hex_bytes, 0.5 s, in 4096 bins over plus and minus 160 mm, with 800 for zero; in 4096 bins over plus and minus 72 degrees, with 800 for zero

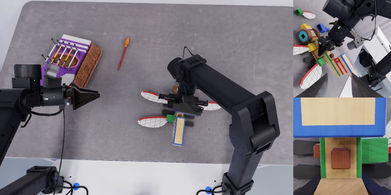R 125 779 276, -5 97 -25, -98 -1 18, 31. L -150 587 261, 95 27 16, 31 -74 -60, 25. Camera 824, 0 92 39, 100 0 0

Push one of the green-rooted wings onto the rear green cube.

7DF7FC868800800800D227FC7FB7F7800803801B87
